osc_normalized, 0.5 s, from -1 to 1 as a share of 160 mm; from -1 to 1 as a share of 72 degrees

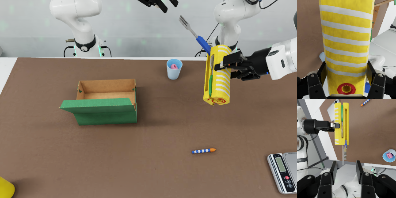R 427 23 504, 11 67 -73, -29 -68 -67, 39. L 527 208 325, -32 -68 -66, 9 -71 69, 69. Camera 1064 -33 896, -59 -1 -81, -1 100 0

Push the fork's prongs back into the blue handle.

[-0.002, 0.002, -0.004, 0.005, 0.000, 0.001, 0.11, 0.000, 0.000, 0.000, -0.001, 0.000, -0.001, 0.34]
